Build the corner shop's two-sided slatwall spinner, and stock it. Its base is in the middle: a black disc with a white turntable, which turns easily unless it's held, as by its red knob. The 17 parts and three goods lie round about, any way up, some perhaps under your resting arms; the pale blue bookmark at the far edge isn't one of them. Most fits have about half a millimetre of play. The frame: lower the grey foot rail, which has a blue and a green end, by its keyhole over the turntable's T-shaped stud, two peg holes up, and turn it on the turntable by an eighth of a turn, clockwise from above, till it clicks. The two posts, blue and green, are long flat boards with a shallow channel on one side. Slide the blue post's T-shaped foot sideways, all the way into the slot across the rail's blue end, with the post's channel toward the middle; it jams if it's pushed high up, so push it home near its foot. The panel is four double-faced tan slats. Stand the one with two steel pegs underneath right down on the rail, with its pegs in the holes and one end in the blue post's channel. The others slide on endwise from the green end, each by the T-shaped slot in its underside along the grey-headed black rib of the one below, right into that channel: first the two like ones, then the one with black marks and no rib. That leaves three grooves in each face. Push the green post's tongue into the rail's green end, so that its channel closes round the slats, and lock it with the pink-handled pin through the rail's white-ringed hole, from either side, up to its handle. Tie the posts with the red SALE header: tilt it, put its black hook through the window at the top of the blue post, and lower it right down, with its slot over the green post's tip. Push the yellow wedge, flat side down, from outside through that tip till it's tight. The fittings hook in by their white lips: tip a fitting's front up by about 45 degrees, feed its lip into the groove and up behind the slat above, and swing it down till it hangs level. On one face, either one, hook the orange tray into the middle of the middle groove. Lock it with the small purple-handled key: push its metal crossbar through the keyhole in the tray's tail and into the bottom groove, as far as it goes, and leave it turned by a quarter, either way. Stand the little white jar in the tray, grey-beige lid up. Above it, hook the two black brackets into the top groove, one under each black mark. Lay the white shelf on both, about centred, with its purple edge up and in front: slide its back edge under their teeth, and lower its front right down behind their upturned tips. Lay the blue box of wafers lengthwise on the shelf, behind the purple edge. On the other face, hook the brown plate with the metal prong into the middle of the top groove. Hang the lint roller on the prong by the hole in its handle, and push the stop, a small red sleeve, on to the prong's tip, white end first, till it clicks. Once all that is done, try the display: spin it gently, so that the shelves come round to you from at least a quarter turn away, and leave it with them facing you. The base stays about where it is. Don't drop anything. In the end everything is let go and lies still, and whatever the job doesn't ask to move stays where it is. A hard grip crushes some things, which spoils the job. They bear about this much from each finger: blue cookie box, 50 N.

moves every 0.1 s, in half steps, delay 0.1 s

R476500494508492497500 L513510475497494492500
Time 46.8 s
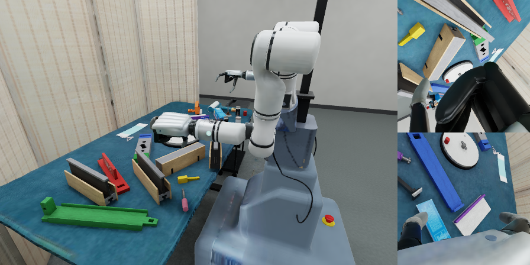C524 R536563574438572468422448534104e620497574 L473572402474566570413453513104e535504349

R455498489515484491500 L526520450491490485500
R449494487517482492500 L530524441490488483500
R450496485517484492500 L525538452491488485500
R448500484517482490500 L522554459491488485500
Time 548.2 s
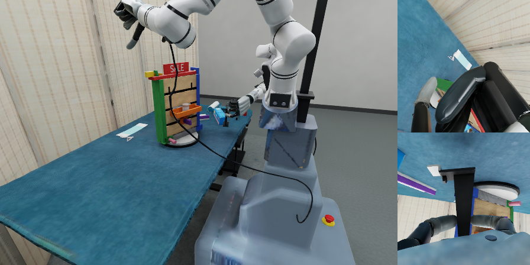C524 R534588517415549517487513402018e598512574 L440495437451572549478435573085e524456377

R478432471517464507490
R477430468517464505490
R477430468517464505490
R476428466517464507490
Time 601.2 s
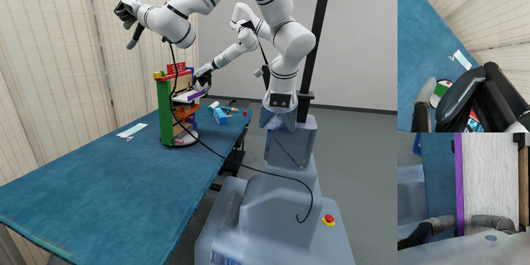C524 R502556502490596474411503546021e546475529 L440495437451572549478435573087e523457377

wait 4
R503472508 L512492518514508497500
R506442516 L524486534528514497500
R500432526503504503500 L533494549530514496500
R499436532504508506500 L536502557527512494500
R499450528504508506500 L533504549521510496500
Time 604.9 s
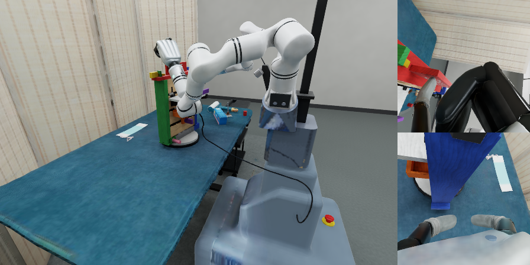C524 R493560547451581470421472554021e569492566 L463513490485516598483402514087e500512403

R502558501494494504500 L491500505
R508568501493494501500 L491500505
R504552500495494502500 L494500504
R503530499 L489500506
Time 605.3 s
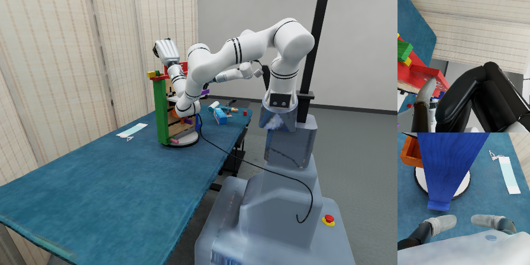C524 R493571547450578464419472552021e571500567 L462513491485516598483402514087e500512404

R501510498 L484500511
L481500514
L481500514
L483500514
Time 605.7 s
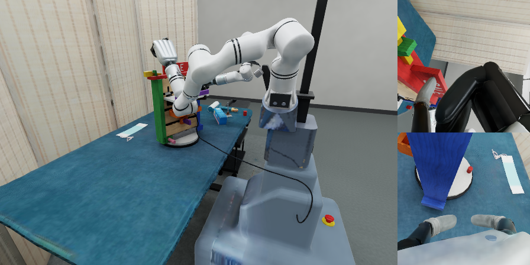C524 R494573548450578463419473552021e572502568 L459512493486516598483402514087e500513406

L486500513
L492500508
L496500509
L495500511
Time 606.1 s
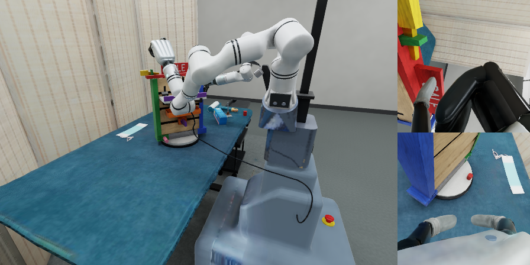C524 R494573547450578463419473551021e572502568 L457512495485516598483402514087e500514408

L494502513
L493502510
L497502507
L498502506
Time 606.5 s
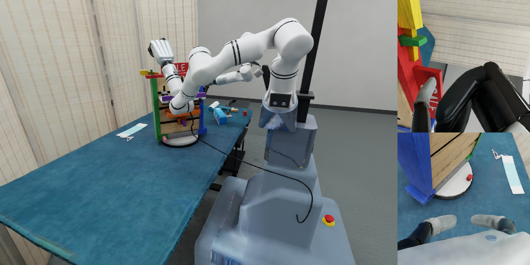C524 R494573547450578463419473551021e572502568 L456512497485516598484402513087e500514409

hold
hold
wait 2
R511502509513494490500 L512492488498500504500
R525504517525488482500 L523484473495500507500
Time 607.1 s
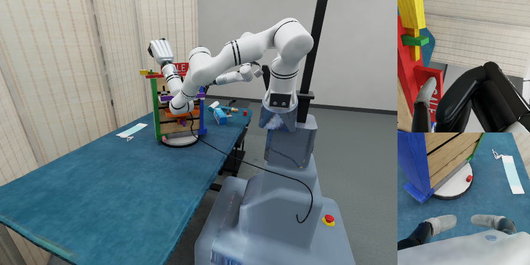C524 R494573548452580464418473550021e572502568 L456512497485516597484402514087e500513409

R528504521527488483505 L518456473488502512500
R529508519524488484505 L510434482483502519500
R524506515519490486500 L507436490486500518500
R526506516521492487513 L506440496487500516500
